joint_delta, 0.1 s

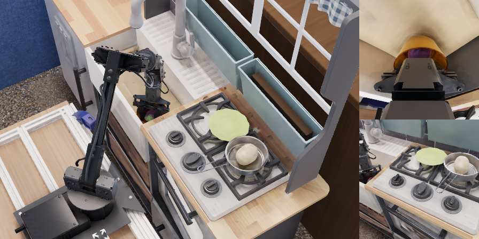R joints 41 46 0 -3 66 0, 250 202 -68, -28 -29 -91, 66 -75 3, 33. Camera -148 -586 1102, 31 51 -80, 85 -53 0

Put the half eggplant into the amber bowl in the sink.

R500500500500500500513
